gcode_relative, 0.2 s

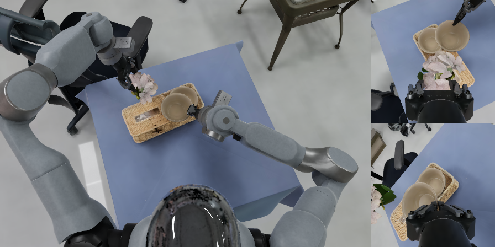R 491 15 170, 46 31 -83, -28 -84 -47, 4. L 573 215 231, -2 -28 -96, -100 5 0, 62. Camera -28 8 1307, 38 2 -92, 4 -100 -1

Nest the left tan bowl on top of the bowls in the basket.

T1 G91 G1 X39.2 Y-8.5 Z-4.5 A-0.1 B0.0 C0.0 S0.0
T2 G91 G1 X0.0 Y0.0 Z0.0 A0.0 B0.0 C0.0 S55.5
